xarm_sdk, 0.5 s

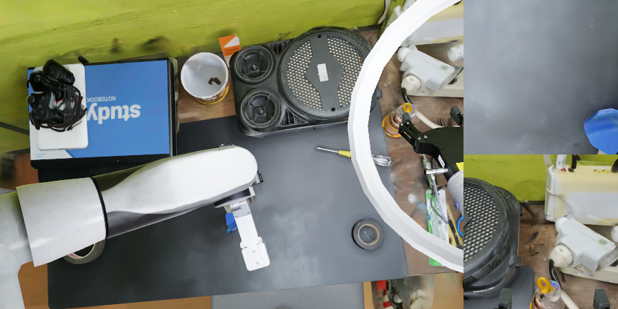R 462 -239 193, 80 10 -60, 12 -99 -1, 69. L 366 91 18, 1 1 -100, -32 95 0, 32. Camera 301 0 856, 15 13 -98, 1 -99 -13
right.set_servo_cartesian([461.8, -238.6, 192.9, -179.3, -53.5, 6.2])
right.set_gripper_position(850)
left.set_servo_cartesian([365.5, 91.2, 18.5, 179.8, 0.6, -161.5])
left.set_gripper_position(397)

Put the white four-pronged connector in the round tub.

left.set_servo_cartesian([363.3, 90.7, 46.8, 179.6, 0.2, -161.5])
left.set_gripper_position(313)
